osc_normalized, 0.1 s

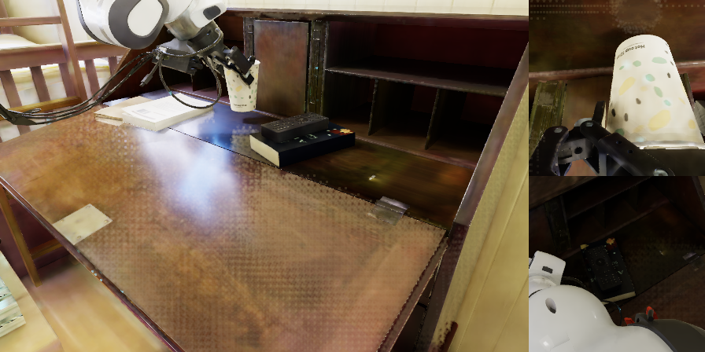R 640 -56 96, 66 -5 -75, 8 100 0, 79. Camera 62 -665 281, 65 60 -47, 67 -74 -1

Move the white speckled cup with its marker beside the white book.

[-0.034, 0.029, -0.006, -0.001, -0.004, 0.017, -0.87]
